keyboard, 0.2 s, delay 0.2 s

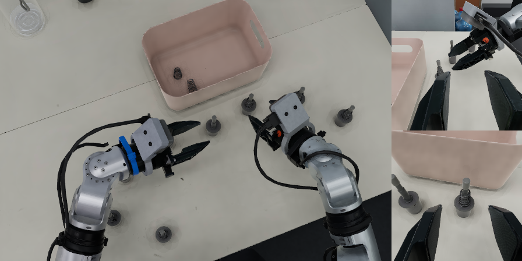R 129 874 324, -51 50 70, 81 1 59, 48. L 5 784 249, 90 18 40, 41 -2 -91, 33. Camera 954, 0 95 31, 100 0 0

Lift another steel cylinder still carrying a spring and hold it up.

R> f2
